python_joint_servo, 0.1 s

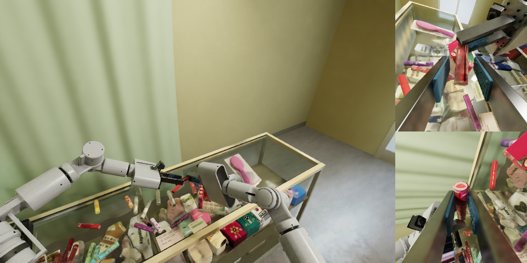R joints -65 98 75 -79 37 47 44, 609 22 162, 64 67 -37, -17 -34 -92, 16. L joints -137 -84 133 -57 -90 54 48, 600 69 156, 18 -89 -41, -91 -31 28, 31. Torso joints 322. Base. Camera 52 0 697, 86 -1 -50, 0 -100 1
right.servo_j([-1.128, 1.718, 1.307, -1.383, 0.654, 0.826, 0.761])
right.gripper.move(0.016)
left.servo_j([-2.395, -1.462, 2.315, -1.002, -1.576, 0.942, 0.845])
left.gripper.move(0.031)
torso.move(0.322)
base.move(0.000, 0.000, 0.000)

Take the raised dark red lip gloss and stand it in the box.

right.servo_j([-1.133, 1.709, 1.308, -1.416, 0.640, 0.833, 0.770])
right.gripper.move(0.000)
left.servo_j([-2.392, -1.440, 2.331, -1.041, -1.566, 0.935, 0.802])
left.gripper.move(0.032)
